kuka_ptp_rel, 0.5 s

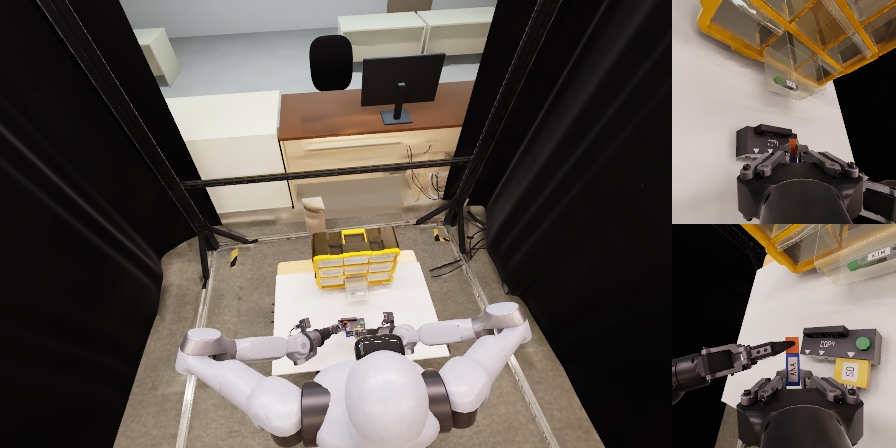R joints 2 38 -86 117 116 8 11, 331 17 97, 34 68 -65, 20 -72 -66, 19. L joints -10 -33 97 -115 -124 -17 -4, 370 30 103, 45 -68 -58, -10 -69 72, 9. Camera -80 74 1383, 63 -3 -78, -9 -100 -3

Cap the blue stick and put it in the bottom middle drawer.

R: PTP_REL {A1 0.06, A2 -0.06, A3 0.05, A4 -0.02, A5 0.05, A6 -0.12, A7 -0.02}
R: GRIP(6.0)
L: PTP_REL {A1 -0.45, A2 0.30, A3 -0.09, A4 0.24, A5 -0.10, A6 0.85, A7 0.37}
L: GRIP(28.4)
